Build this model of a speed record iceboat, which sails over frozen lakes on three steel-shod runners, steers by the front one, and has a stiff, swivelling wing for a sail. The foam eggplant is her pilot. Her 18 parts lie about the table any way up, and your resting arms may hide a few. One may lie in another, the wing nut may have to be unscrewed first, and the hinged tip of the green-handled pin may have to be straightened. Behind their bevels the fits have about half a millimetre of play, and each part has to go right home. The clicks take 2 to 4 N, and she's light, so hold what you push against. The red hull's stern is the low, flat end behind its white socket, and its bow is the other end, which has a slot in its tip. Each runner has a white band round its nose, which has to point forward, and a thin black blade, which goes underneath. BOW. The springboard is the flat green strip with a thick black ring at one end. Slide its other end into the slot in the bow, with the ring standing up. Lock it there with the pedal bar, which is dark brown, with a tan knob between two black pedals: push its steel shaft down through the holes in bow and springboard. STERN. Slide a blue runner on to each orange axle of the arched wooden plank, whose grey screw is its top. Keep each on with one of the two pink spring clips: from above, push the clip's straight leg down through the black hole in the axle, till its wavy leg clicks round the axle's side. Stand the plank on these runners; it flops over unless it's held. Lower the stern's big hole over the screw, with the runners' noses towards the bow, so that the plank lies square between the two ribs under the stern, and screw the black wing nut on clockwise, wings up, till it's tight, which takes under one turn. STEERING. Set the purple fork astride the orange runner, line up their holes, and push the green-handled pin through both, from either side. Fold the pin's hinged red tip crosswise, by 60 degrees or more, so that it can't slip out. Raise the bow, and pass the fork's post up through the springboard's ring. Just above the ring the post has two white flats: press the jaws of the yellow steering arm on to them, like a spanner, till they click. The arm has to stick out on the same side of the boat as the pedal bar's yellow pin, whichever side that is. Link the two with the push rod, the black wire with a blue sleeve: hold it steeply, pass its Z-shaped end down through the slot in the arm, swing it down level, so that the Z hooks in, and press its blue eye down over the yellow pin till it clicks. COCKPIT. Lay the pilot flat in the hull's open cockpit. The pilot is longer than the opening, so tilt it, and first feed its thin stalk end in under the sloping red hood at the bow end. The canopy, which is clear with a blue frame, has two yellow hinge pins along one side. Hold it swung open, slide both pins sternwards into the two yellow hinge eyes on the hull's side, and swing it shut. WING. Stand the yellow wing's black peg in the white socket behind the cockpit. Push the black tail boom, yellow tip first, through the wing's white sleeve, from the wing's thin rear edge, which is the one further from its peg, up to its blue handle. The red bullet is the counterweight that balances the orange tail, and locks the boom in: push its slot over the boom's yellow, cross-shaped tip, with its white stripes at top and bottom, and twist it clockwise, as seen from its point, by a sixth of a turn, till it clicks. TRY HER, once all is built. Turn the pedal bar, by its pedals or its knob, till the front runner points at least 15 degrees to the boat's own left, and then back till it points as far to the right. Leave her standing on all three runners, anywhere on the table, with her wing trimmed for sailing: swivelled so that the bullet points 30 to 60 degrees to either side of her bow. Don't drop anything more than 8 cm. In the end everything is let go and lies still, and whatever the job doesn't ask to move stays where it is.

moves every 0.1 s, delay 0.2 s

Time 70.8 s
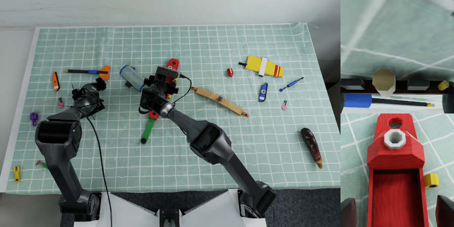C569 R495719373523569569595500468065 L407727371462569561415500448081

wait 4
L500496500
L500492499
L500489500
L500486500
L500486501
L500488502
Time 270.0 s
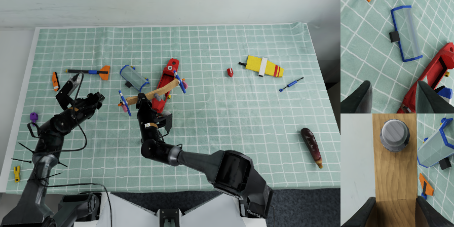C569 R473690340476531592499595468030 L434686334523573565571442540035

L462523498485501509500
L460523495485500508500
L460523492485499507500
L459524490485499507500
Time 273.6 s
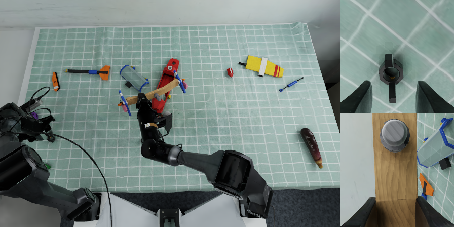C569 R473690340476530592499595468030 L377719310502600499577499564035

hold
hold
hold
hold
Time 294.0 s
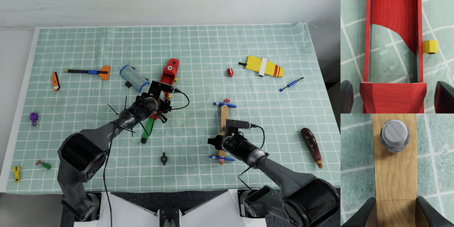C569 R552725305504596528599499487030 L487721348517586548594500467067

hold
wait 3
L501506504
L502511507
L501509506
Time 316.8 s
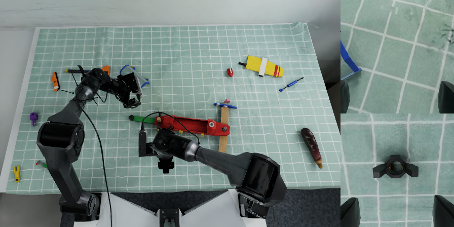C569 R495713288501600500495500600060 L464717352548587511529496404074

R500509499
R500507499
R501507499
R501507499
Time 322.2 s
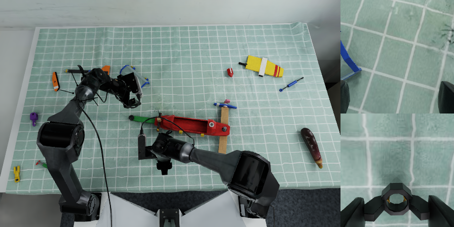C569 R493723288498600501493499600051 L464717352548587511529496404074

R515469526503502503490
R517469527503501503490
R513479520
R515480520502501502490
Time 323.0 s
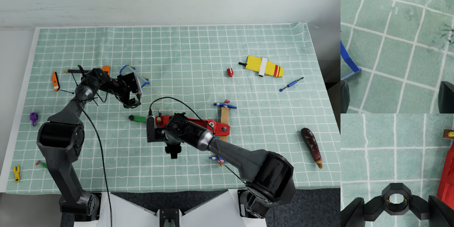C569 R501705303492599507495493600051 L464717352548587511529496404074

R523483522503501501490 L509489495500503499500
R528480527504501501490 L512484493501504499500
R521485520503501501490 L511484495501504499500
R523488518503501500490 L518481489501507499500
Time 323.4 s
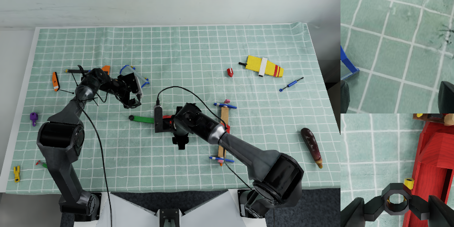C569 R508699310490599510496489599051 L465716351549587510528495404074

R528489519503501499490 L525478484501510499500
R534488523503502499490 L532474479502512499500
R526491517 L524479484502509500500
R528495515502501499490 L525486483502510500500
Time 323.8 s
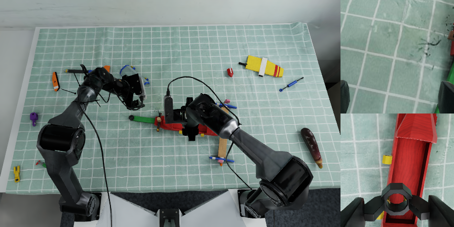C569 R516694316491599513497486599051 L472711346551586505519495402074

R533498514501501498490 L528491479502512500500
R540500516501501497490 L533493475502514499500
R531503510500501497490 L525494479501511499500
R532510504498501496490 L525500478500511499500
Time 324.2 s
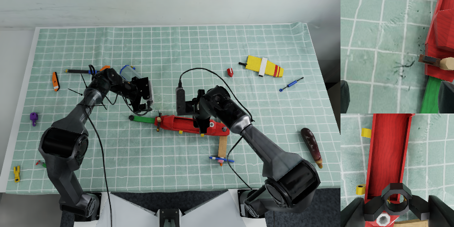C569 R526692322492598516498483599051 L481708341552586501507497400074

R535515500496501495490 L528505476500511499500
R542519500495502494490 L533508473500513498500
R531515500496501495490 L526506480501509499500
R528519496494501496490 L524510485501507499500
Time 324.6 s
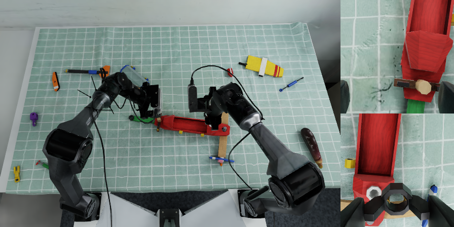C569 R537694324496599514498486599051 L490709333552585494495496400074

R527523492493501495490 L523515487500506499500
R527525490492501495490 L523517487500505499500
R524523491493501496490 L520517488500505499500
R519519494494501496490 L515514491500504500500
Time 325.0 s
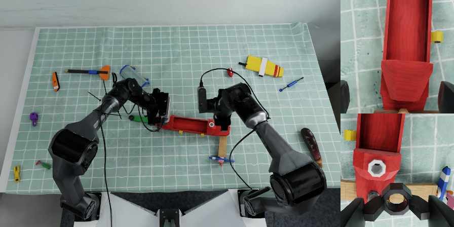C569 R544698322499600509499491600051 L497711329553585491488497401074

R515518494495501497490 L511511495
R512518494495500497490 L508509497
R511518494495500497490 L507508498
R510516495496500498490 L506508498
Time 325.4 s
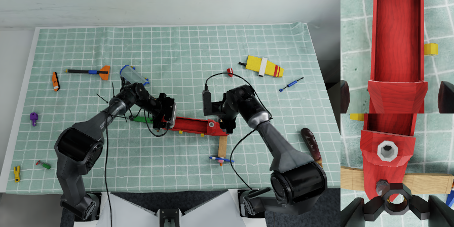C569 R549702319502600503499497600051 L501715326552584489484497401074

R510515496496501498490 L505508498
R510515496496501498490 L505508498
R509515496496501498490 L505508498
R508514497497500498490 L505507498
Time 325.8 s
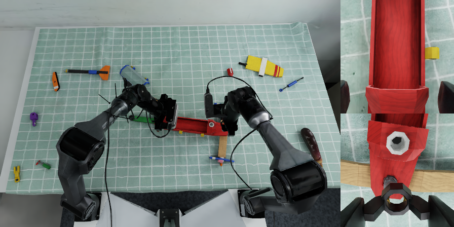C569 R551704318503600500499500600051 L502716325553584489484497401074

R506511498 L504506499
R504509499 L503504499
R504509500 L502504499
R504509500 L502503499
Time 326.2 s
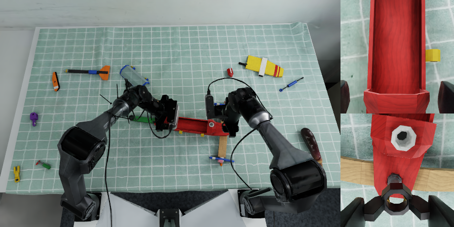C569 R552706317503600498499502600051 L503717325553584489484497401074

R504509500 L502503499
R504507500 L502503499
R502504500 L501502500
R501502500
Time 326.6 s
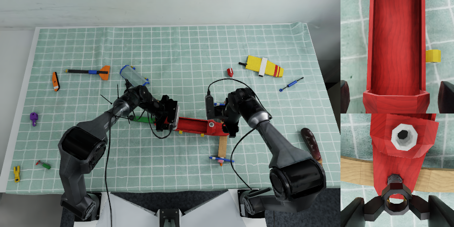C569 R553707317504600497499503600051 L503718325552584489484497401074

hold
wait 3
L502506500500500498500
L504512499501501497500
L503511499
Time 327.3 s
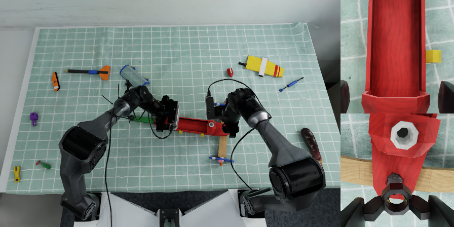C569 R553708317505600497499503600051 L504719325553584489483497401074

L503511499
L504510498501500498500
L504510498
L504510498
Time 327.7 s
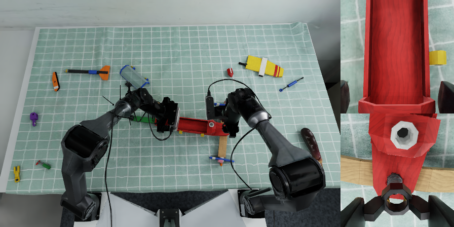C569 R553708317505600497499503600051 L505722325555583489483499402074

L504509498
L504508498
L504508498
L504507498
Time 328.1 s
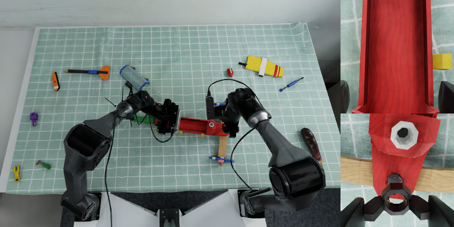C569 R553708317505600497499503600051 L506725324556582490483500401074

L502504499
L501502499
hold
hold
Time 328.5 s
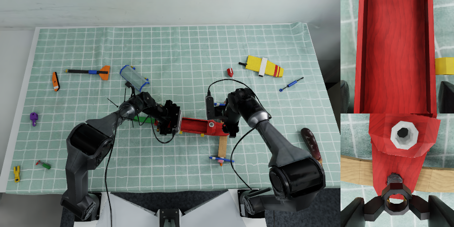C569 R553708317505600497499503600051 L507727324556583490483500401074

L500500499500500499472
L500500499500500499472
L500500499500500500485
L499500499500500500488
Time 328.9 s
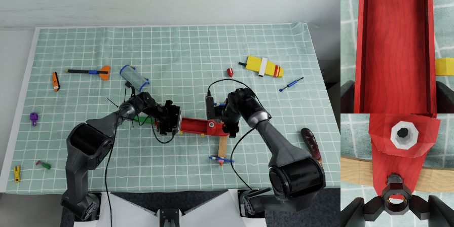C569 R553708317505600497499503600051 L507727324556582490483500402059

L499500500500500500488
L499500499500500500488
hold
hold
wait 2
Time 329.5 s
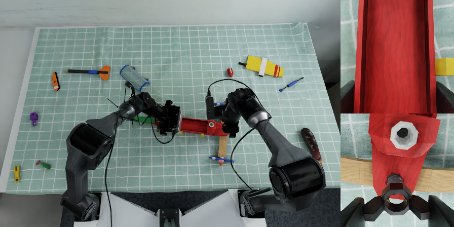C569 R553708317505600497499503600051 L507727324556582490483500402058

R498499499501501497490
R496499497503502493490
R497499498503501494490
R498499498502501497490
R499498500
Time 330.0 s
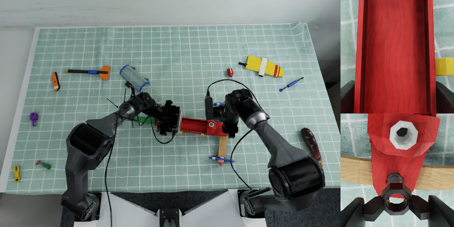C569 R553708317510599498501501600051 L507727324556582490483500401058

R498498500
R498498500
R498498501
R499497501
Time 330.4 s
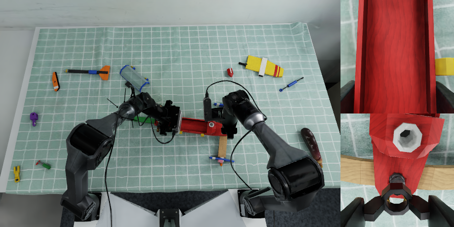C569 R553709316511599498501501600051 L507727324556582490483500401058

R499497501
R499498500
hold
hold
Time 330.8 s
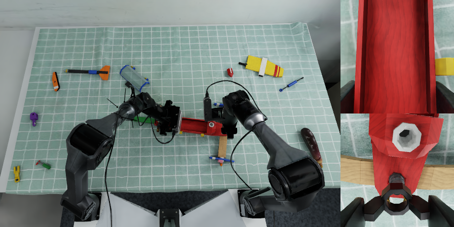C569 R553708316510599499501501600051 L507727324556582490483500401058

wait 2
R500502500500500500506
R500504500
R500506500500500499500
R500508500
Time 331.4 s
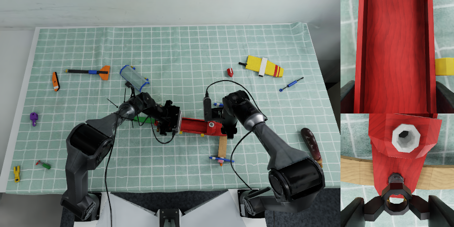C569 R553708317510599500501500600051 L507727324556582490483500401058

R500509500
R501511499
R501511499
R501512499
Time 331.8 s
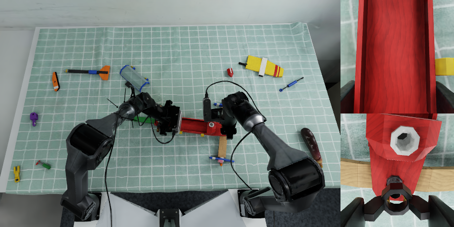C569 R553709317511599501501499600051 L507727324556582490483500401058

R501512499
R501510499
R501508499
R501506499
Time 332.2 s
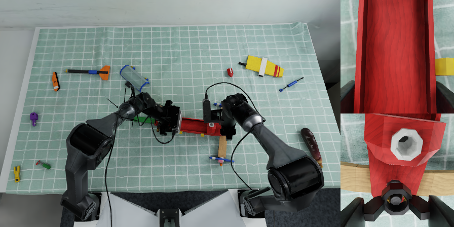C569 R553712317511599501501499600051 L507727324556582490483500401058

R501505500
R501505499
R501505499
R500504500
R500504500
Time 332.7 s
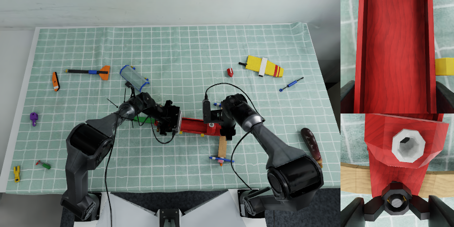C569 R553712316511599501501499600051 L507727324556582490483500401058

R500503500
R500503500
R500503500
R500503500
R500503500
R500503500
R500503500
R500503500
R500503500500513500500
R500503500502526500500
R500503500503540500500
R500502500504547500500
R500500500504550501500
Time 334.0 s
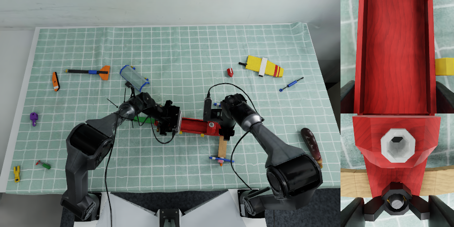C569 R553713317512599500524497597051 L507727324556582490483500401058

R500500500504551501500
R500500500504552500500
R499500499504552500500
R499500500504552501500
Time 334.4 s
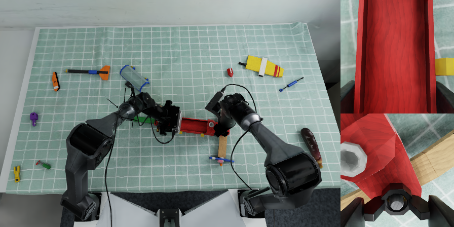C569 R553714317512599499572492569051 L507727324556582490483500401058

R500500500504552501500
R500500499504552501500
R499500499504553501500
R499500499504553501500
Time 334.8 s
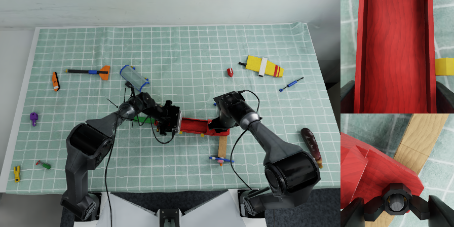C569 R553714317512599498598489518051 L507727324556582490483500401058

R500500500504553502500
R500500499504553502500
R500500499504553502500
R499500499504553502500
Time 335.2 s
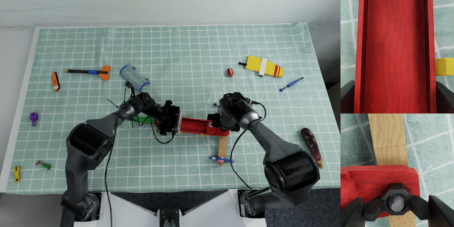C569 R553714317511599498591489461051 L507727324556582490483500401058

R499500500504554502500
R499500500504554502500
R499500499505553502500
R499500499504550502500
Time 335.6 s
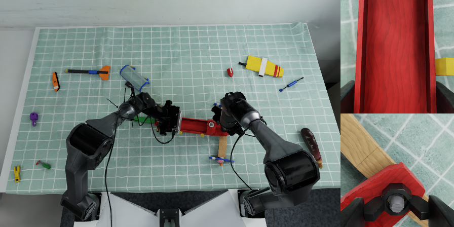C569 R554714317510599497554492416051 L507727324556582490483500401058

R499500500504547502500
R499500500503531502500
R499500500502516501500
R499499500501506501500
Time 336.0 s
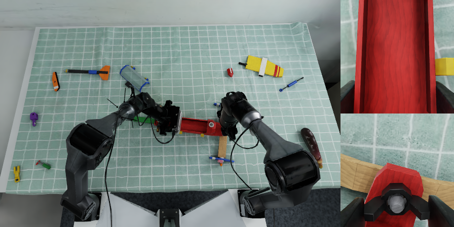C569 R554715317509600497511496401051 L507727324556582490483500401058

R499499500500503502500
R499500500500501501514
R500500500500499500507
hold
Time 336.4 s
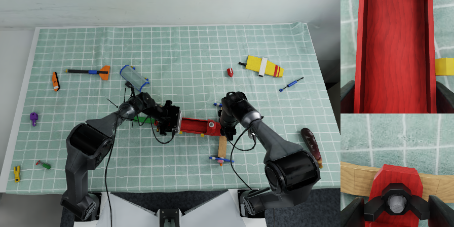C569 R554715317509600497503497400054 L507727324556582490483500401058

R501499498
R501498498
R501498498
R501498498
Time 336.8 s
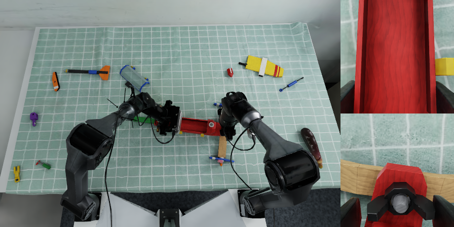C569 R553715318509600498503498400058 L507727324556582490483500401058

R501498498
R501498499
R501499499
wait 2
R499492500
R499486500
R498480502500493500500
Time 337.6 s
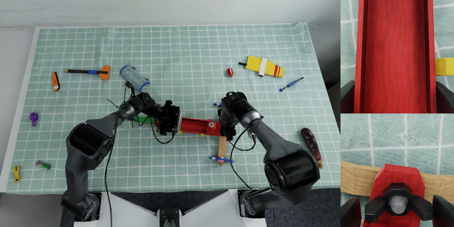C569 R554715317509600497503497400058 L507727324556582490483500401058

R497476503500485500500
R496482503499468500500
R497489503497454500500
R497494503496444500500
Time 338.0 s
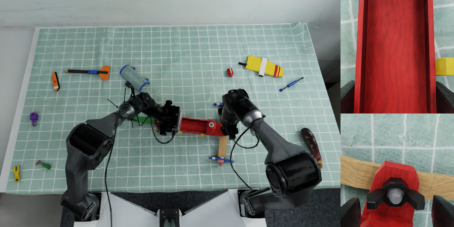C569 R554710317510599496513495401058 L507727324556582490483500401058

R498495504496440500500
R498496505496440500500
R498496505496440500500
R498496505497440500500
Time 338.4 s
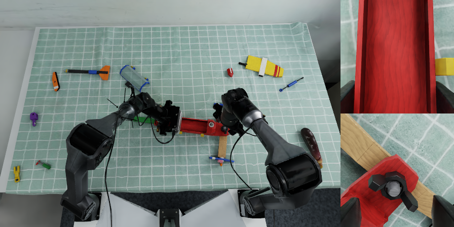C569 R553709317511599496573489432058 L507727324556582490483500401058

R497496505497439500500
R497496504497440500500
R497497504497440501500
R497498504497440501500
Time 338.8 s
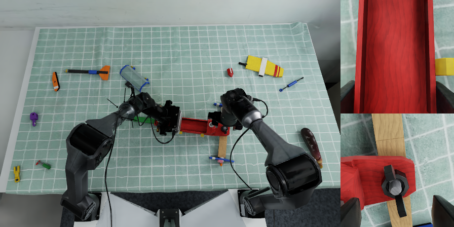C569 R552709317512599496599488494058 L507727324556582490483500401058

R497498504497440501500
R498499503497441500500
R497499504498442501500
R497499504498442501500
